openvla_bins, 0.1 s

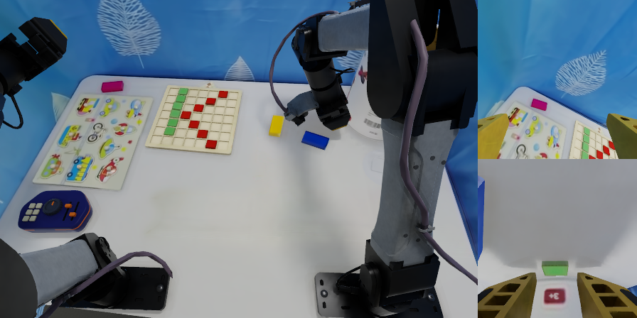R 232 -103 695, 43 46 78, -12 -83 55, 38. L -366 -198 507, -4 -64 77, 88 -39 -28, 94. Camera 555, -4 -55 -84

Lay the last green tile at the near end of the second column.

128 129 129 128 128 128 105 128 128 128 128 128 128 255
